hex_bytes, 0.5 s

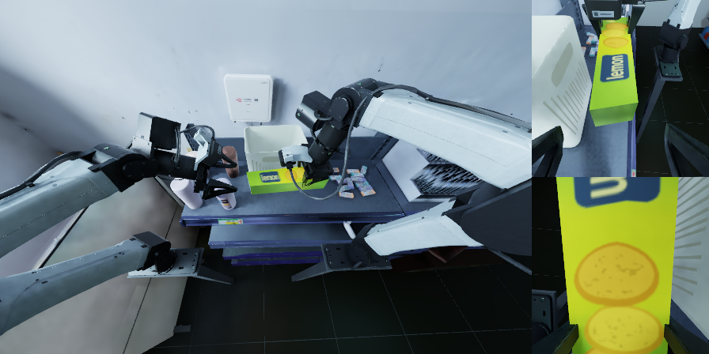R 122 366 281, -22 98 -2, -12 -1 99, 52. L -89 328 254, 89 44 12, 13 1 -99, 84. Camera 553, 1 79 61, 100 -2 0

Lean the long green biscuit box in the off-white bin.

8008007FC800800800B1E8298059117F17B77F1261
